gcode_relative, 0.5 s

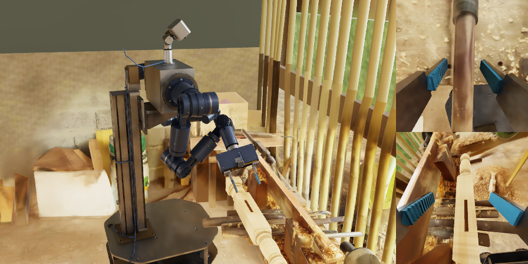R 216 -587 204, 3 -76 -65, -96 17 -24, 91. L 465 48 31, 35 -10 -93, -27 -96 0, 53. Base. Head -6 52. Camera -439 -1750 914, 33 88 -34, 93 -36 0

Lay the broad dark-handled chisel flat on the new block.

T1 G91 G1 X0.0 Y0.0 Z0.0 A0.0 B0.0 C0.0 S90.1
T2 G91 G1 X2.8 Y-1.2 Z-8.8 A-0.1 B0.3 C0.1 S0.0
